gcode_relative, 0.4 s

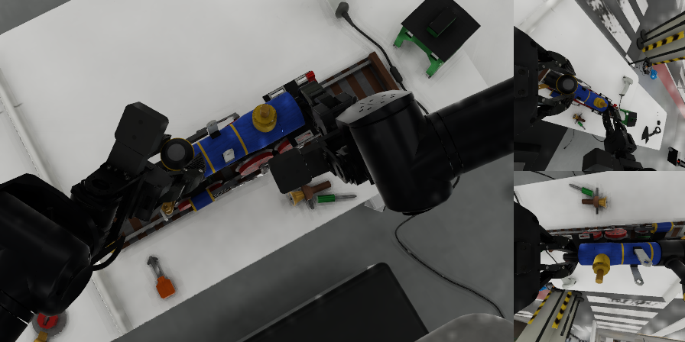R 449 -204 131, 59 -7 -81, 81 -2 59, 22. L 462 16 202, 28 -51 -81, -88 -48 0, 49. Camera 216 34 1101, 18 -11 -98, -52 -86 0

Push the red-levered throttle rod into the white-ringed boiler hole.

T1 G91 G1 X2.0 Y-2.3 Z0.4 A0.4 B15.2 C0.1 S0.0
T2 G91 G1 X0.0 Y-0.3 Z0.0 A0.0 B0.0 C0.0 S5.6
